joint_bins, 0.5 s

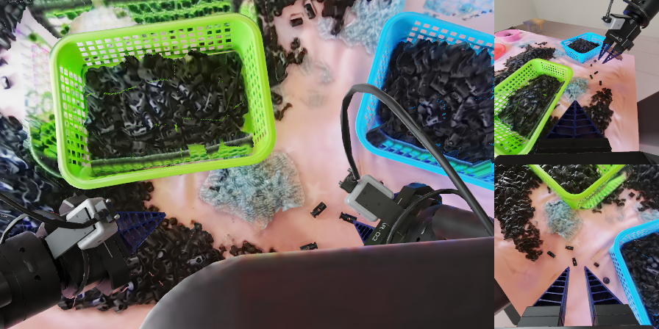R joints 2 -44 40 -110 -26 42 -99, 241 -154 82, 36 39 -85, 78 -63 4, 31. L joints -18 64 -71 -97 21 -18 77, 249 115 153, 37 -79 -48, -90 -44 3, 0. Camera 139 13 1017, 19 -1 -98, -8 -100 0

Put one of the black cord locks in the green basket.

101 126 144 145 105 136 109 75 87 123 92 147 111 107 106 0
